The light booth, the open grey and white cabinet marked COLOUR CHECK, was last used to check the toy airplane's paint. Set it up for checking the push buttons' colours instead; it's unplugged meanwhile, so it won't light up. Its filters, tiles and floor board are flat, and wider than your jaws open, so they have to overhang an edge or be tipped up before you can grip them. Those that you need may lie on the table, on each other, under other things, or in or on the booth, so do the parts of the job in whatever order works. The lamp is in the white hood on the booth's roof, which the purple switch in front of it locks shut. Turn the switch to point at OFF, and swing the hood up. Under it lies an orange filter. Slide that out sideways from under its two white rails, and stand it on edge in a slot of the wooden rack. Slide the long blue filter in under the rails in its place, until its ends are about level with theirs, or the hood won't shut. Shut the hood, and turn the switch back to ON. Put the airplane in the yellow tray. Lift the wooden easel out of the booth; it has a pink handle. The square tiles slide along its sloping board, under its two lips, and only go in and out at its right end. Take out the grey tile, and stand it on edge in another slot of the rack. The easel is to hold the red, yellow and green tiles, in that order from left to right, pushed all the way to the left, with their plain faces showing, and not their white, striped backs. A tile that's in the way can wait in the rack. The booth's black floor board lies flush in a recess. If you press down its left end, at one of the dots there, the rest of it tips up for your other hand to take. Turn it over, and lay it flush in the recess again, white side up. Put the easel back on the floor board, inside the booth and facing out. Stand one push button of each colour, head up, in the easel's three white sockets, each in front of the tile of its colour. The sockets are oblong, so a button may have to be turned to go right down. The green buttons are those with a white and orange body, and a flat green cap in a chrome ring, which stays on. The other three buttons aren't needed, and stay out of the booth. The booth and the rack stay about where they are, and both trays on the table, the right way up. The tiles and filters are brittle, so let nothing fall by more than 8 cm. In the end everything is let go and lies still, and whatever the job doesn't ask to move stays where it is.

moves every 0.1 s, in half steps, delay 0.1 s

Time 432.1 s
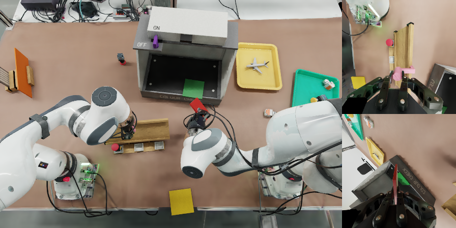C570 R530711331518560578427561470007e613596277 L452715310501600500490500600026e374605228

R532468497478528520493 L500522500
R530470501478526520493 L500522500
R530470503476526520493 L500522500
R530470503476526520493 L500522500
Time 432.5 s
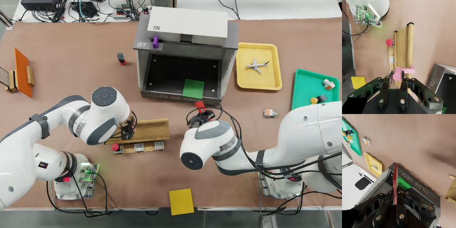C570 R533708329522571567417549475007e618594274 L452715310501600500490500600026e374605228

R530470503476526518493 L500522500
R530470503476526518493 L500522500
R530472503476526518493 L500522500
R530472503476526520493 L500522500
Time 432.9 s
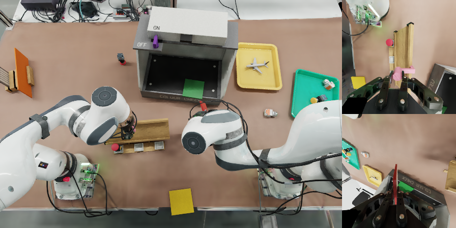C570 R536705327523583551407535486007e625593271 L452715310501600500490500600026e374605228

R530472503476526520493 L500522500
R530474503476526520493 L500522500
R532474503478524520493 L500522500
R534476501478526520493 L500522500
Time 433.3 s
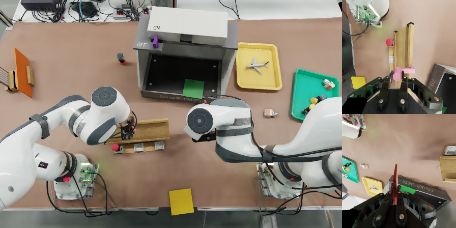C570 R538701326520591536403523498007e630593269 L452715310501600500490500600026e374605228

R536476497476526520493 L500522500
R536478497476526520493 L500522500
R536478497478524520493 L500522500
R537478495476526522493 L500522500
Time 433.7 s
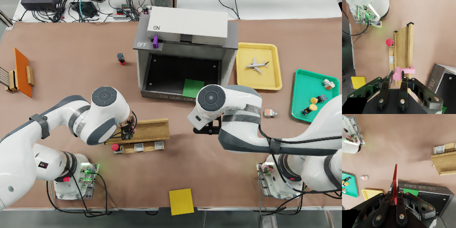C570 R541698324515597520401513512007e636593267 L452715310501600500490500600026e374605228

R539478491476528522493 L500522500
R535484495482518517493 L500522500
R528490499491508509493 L500522500
R522498500 L500522500
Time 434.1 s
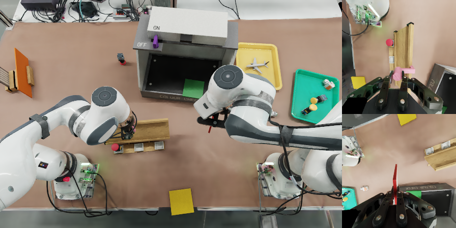C570 R543695323508599510403506522007e640593265 L452715310501600500490500600026e374605228

R516502499 L500522500
R514504501 L500522500
R512502501 L500522500
R512502503 L500522500
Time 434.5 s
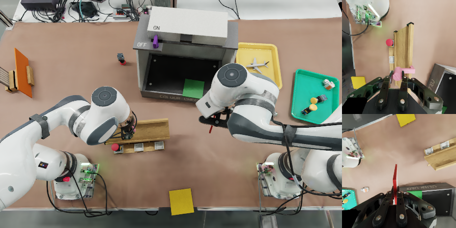C570 R544696323508599510403506522007e641593264 L452715310501600500490500600026e374605228

R510500503 L500522500
R506498503 L500522500
L500522500
L500522500
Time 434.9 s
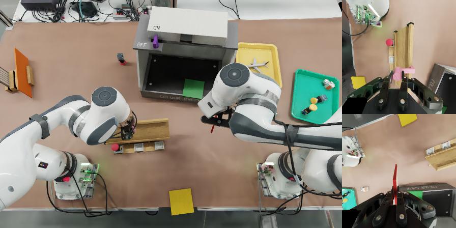C570 R545696323508599510402506521007e642593264 L452715310501600500490500600026e374605228

L500522500
L500522500
L500522500
R505496494493508505493 L500522500
R509492489487516511493 L500522500
R513494489478526516493 L500522500
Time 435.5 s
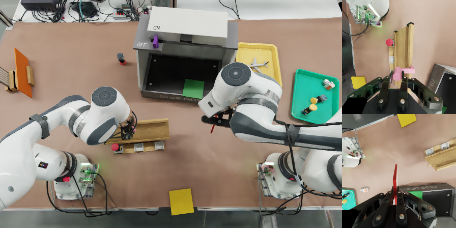C570 R545696322506600507403504524007e643593263 L452715310501600500490500600026e374605228

R515498489474530520493 L500522500
R509510491470534521493 L500522500
R503524492468534521493 L500522500
R495534493468534519493 L500522500
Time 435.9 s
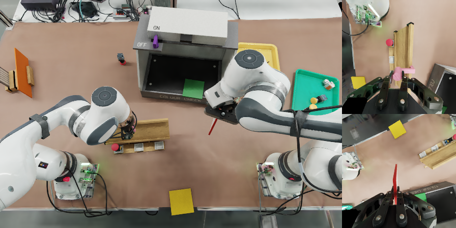C570 R546697321493599489409498542007e646594264 L452715310501600500490500600026e374605228

R490540495468534519493 L500522500
R488540495469532515493 L500522500
R486540497471528513493 L500522500
R482544496469528513493 L500522500
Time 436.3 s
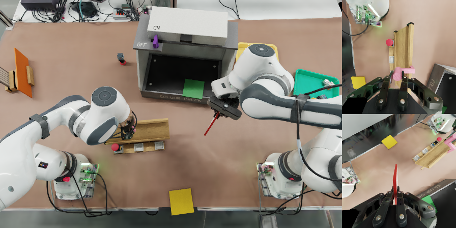C570 R546701320479595476418496557007e647593266 L452715310501600500490500600026e374605228

R476548498467530515493 L500522500
R476552498465532515493 L500522500
R476554500463534515493 L500522500
R478556500463534515493 L500522500
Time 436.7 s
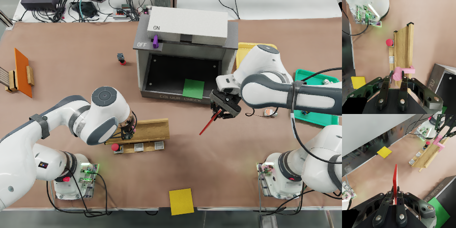C570 R543706319463586464429499571007e645593270 L452715310501600500490500600026e374605228

R478554500465532515493 L500522500
R480552500467528511493 L500522500
R480548500471526509493 L500522500
R478548498469528511493 L500522500
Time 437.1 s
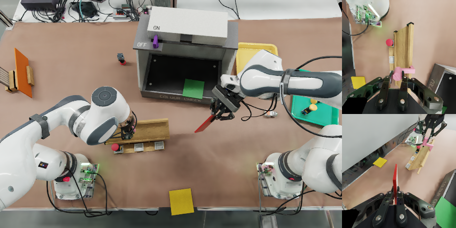C570 R541712319449575458441506581007e641592275 L452715310501600500490500600026e374605228

R478550498467530513493 L500522500
R482550498467528513493 L500522500
R484550499469524511493 L500522500
R482548496467524511493 L500522500
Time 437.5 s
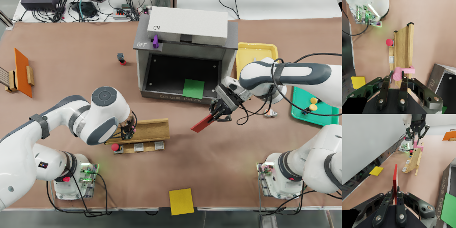C570 R539717319437564457453513587007e637593280 L452715310501600500490500600026e374605228

R480546494465526513493 L500522500
R480546494465526515493 L500522500
R482546494465524515493 L500522500
R482548494465524515493 L500522500
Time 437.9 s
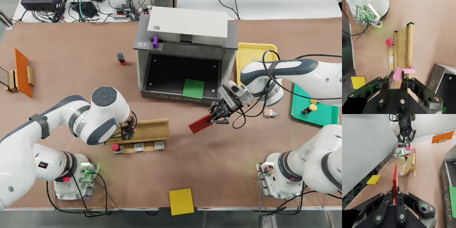C570 R537721319425551459465523591007e630593286 L452715310501600500490500600026e374605228

R482548496465524515493 L500522500
R482548496465524515493 L500522500
R484548497464524517493 L500522500
R486548499464526517493 L500522500
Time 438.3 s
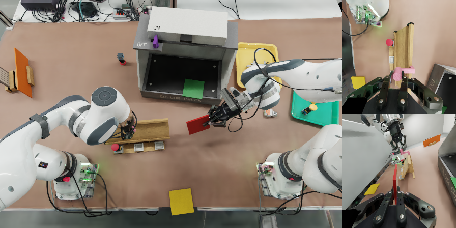C570 R535726318415538463476535591007e620596293 L452715310501600500490500600026e374605228

R488548501464526517493 L500522500
R490552501462528519493 L500522500
R488552499462530521493 L500522500
R488554497462530519493 L500522500
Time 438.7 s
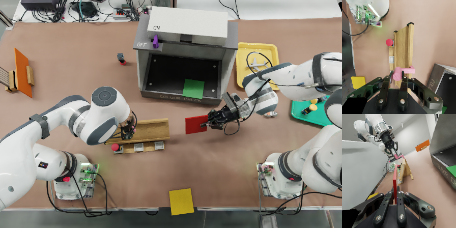C570 R533732320406522474488549586007e608603302 L452715310501600500490500600026e374605228

R487554493464526519493 L500522500
R475544488471518515493 L500522500
R467532487477512512493e452552548 L500522500
R469520489485504507493e471534532 L500522500
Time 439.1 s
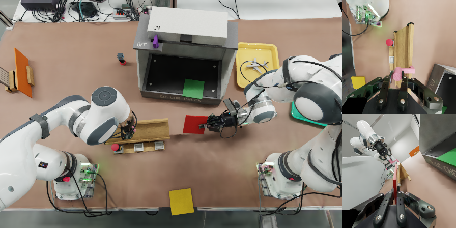C570 R531737319402514483494558581007e601609309 L452715310501600500490500600026e374605228

R464508493490500505493 L500522500
R464502497491498505493 L500522500
R466502495494498503493 L500522500
R473506492492498503493 L500522500
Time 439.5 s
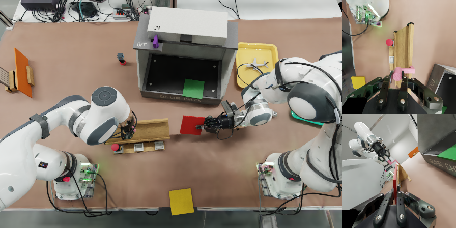C570 R527737319402512484494559581007e599611310 L452715310501600500490500600026e374605228

R475508490492498501493 L500522500
R475510490492496501493 L500522500
R471512489492496501493 L500522500
R469512489492496499493 L500522500
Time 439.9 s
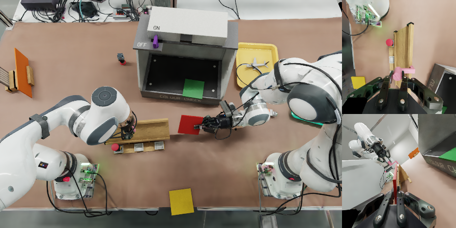C570 R525737319402511485494559581007e598611310 L452715310501600500490500600026e374605228

R473514488490496499493 L500522500
R479516486490496499493 L500522500
R483516486490496499493 L500522500
R485516487490496499493 L500522500
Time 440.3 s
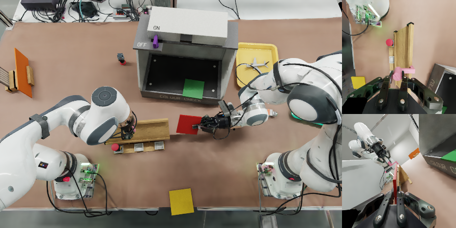C570 R524736319402510485494558581007e598611310 L452715310501600500490500600026e374605228

R485516487490496499493 L500522500
R485516487490496499493 L500522500
R487514489492496499493 L500522500
R491512493494496499493 L500522500
R494506497 L500522500
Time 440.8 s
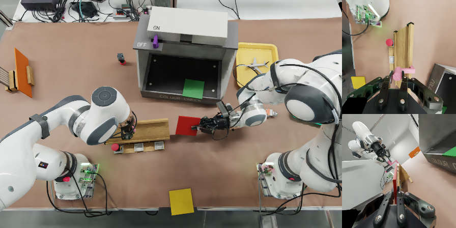C570 R522738318402511483493561579007e596612310 L452715310501600500490500600026e374605228

L500522500
R500494500 L500522500
R502492498 L500522500
R504492498 L500522500
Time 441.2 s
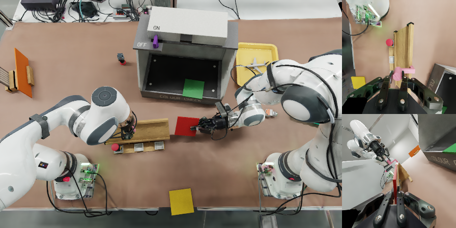C570 R521739318402511483493562578007e595613311 L452715310501600500490500600026e374605228

R504492498 L500522500
R504492498 L500522500
R504494498 L500522500
R504494498 L500522500
R504494498 L500522500
R500496498 L500522500
R494498495 L500522500
R488498495 L500522500
R485500493 L500522500
R479500492 L500522500
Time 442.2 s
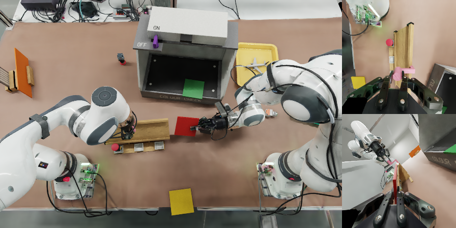C570 R521739317402510482492562578007e595613311 L452715310501600500490500600026e374605228

R474502494 L500522500
R472504498 L500522500
R472506500 L500522500
R472508503 L500522500
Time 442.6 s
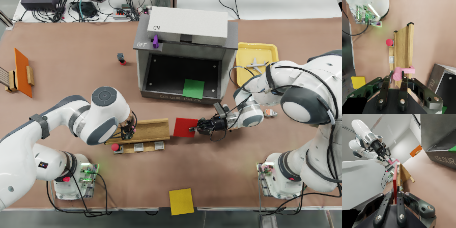C570 R519738316402509481491562578007e594613310 L452715310501600500490500600026e374605228

R471510505 L500522500
R471512507 L500522500
R473516508 L500522500
R473518508 L500522500
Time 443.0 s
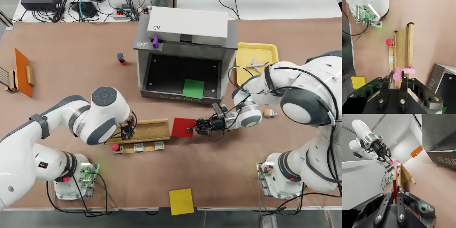C570 R517737316402508481490561578007e594613310 L452715310501600500490500600026e374605228

R473522508 L500522500
R471524507 L500522500
R471526507 L500522500
R471526507 L500522500
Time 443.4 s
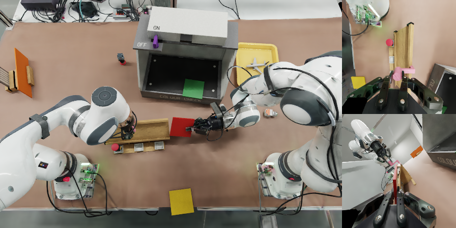C570 R514737316402508481490561578007e593614309 L452715310501600500490500600026e374605228

R471528507 L500522500
R475526508 L500522500
R481526506 L500522500
R486528503 L500522500
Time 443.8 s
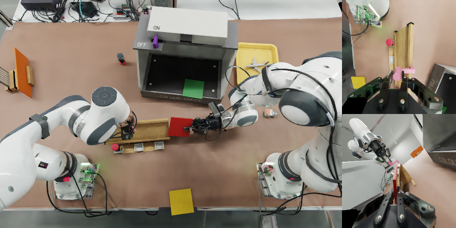C570 R513738317402508481490561578007e593614309 L452715310501600500490500600026e374605228

R488530497 L500522500
R489532493 L500522500
R489532491 L500522500
R489532489 L500522500
